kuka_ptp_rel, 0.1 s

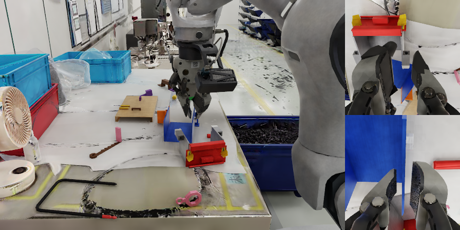R joints 42 -82 -41 -97 -154 12 -59, 368 -39 61, -1 -3 -100, -99 14 0, 14. L joints -65 -64 59 -102 153 37 54, 396 189 168, -1 -1 -100, 98 20 -1, 15. Camera 447 791 400, -2 -93 -38, -100 2 0

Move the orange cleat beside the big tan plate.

R: PTP_REL {A1 1.53, A2 0.44, A3 0.95, A4 0.05, A5 1.43, A6 0.71, A7 -1.65}
R: GRIP(15.0)
L: GRIP(15.2)
